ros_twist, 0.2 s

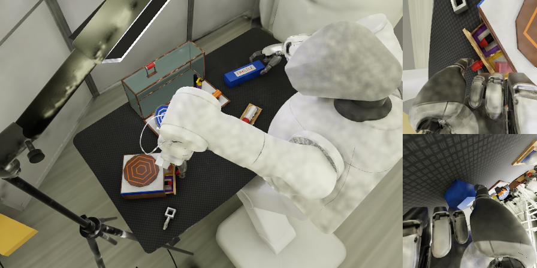R 532 -308 30, 9 53 -84, -98 20 2, 74, tips -51 -55 202, -48 -141 202, -18 -77 99, 1 -78 93, 19 -85 82. L 331 349 37, -27 42 -86, 79 -41 -45, 19, tips -44 83 194, -44 111 195, -21 74 101, -1 77 95, 18 83 84. Camera -48 557 1043, 40 -33 -86, -64 -76 0

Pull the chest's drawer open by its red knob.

right_twist: {linear: {x: 0.000, y: 0.000, z: 0.000}, angular: {x: 0.00, y: 0.00, z: 0.00}}
right_gripper: {position: 0.076}
right_thumb: {thumb_x: 0.000, thumb_y: 0.000, thumb_z: 0.000}
right_index: {index_x: 0.000, index_y: 0.000, index_z: 0.000}
right_middle: {middle_x: 0.000, middle_y: 0.000, middle_z: 0.000}
right_ring: {ring_x: 0.000, ring_y: 0.000, ring_z: 0.000}
right_little: {little_x: 0.000, little_y: 0.000, little_z: 0.000}
left_twist: {linear: {x: -0.032, y: -0.050, z: 0.000}, angular: {x: 0.00, y: 0.00, z: 0.00}}
left_gripper: {position: 0.000}
left_thumb: {thumb_x: 0.000, thumb_y: 0.000, thumb_z: 0.000}
left_index: {index_x: 0.000, index_y: 0.000, index_z: 0.000}
left_middle: {middle_x: 0.000, middle_y: 0.000, middle_z: 0.000}
left_ring: {ring_x: 0.000, ring_y: 0.000, ring_z: 0.000}
left_little: {little_x: 0.000, little_y: 0.000, little_z: 0.000}
